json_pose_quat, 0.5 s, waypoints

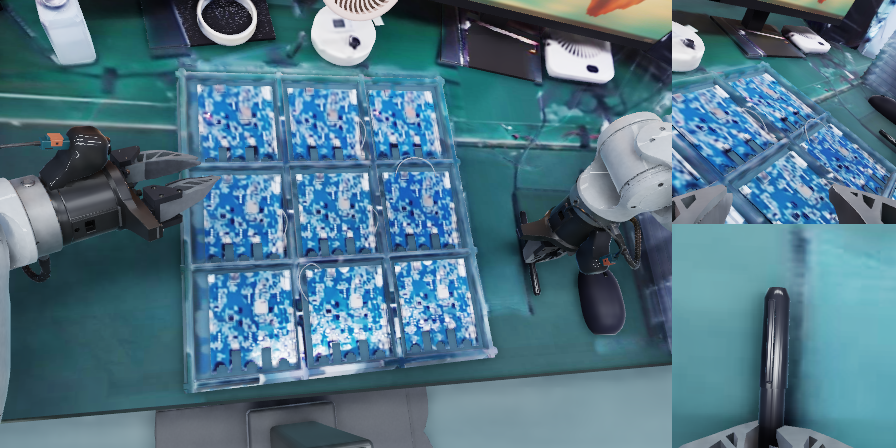R 301 -310 21, -23 0 -97, 0 100 0, 9. L 371 203 168, 42 -85 -33, -72 -53 45, 39. Camera 137 183 722, 29 -23 -93, -7 -97 22
{"right": {"position": [0.301, -0.310, 0.021], "rotation": [0.117, -0.001, -0.993, 0.002], "gripper": 0.009}, "left": {"position": [0.371, 0.203, 0.168], "rotation": [0.419, 0.776, -0.246, 0.401], "gripper": 0.039}}

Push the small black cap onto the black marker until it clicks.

{"right": {"position": [0.298, -0.308, 0.015], "rotation": [0.120, 0.002, -0.993, 0.001], "gripper": 0.000}, "left": {"position": [0.371, 0.203, 0.167], "rotation": [0.418, 0.778, -0.248, 0.399], "gripper": 0.040}}
